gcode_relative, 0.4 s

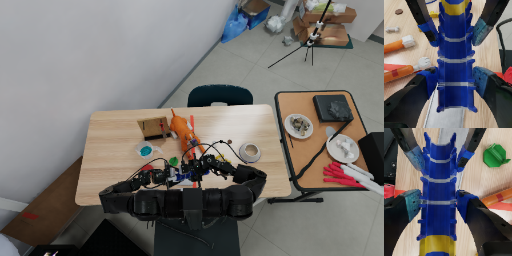R 193 23 142, -2 49 -87, 99 14 6, 38. L 189 56 129, 14 -90 -42, -99 -13 -7, 38. Camera -122 -6 1276, 46 1 -89, -2 -100 -1

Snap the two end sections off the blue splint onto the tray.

T1 G91 G1 X-0.3 Y0.7 Z0.3 A0.4 B-0.1 C0.2 S0.0
T2 G91 G1 X0.5 Y0.9 Z-5.4 A-8.6 B-1.2 C-0.5 S0.0
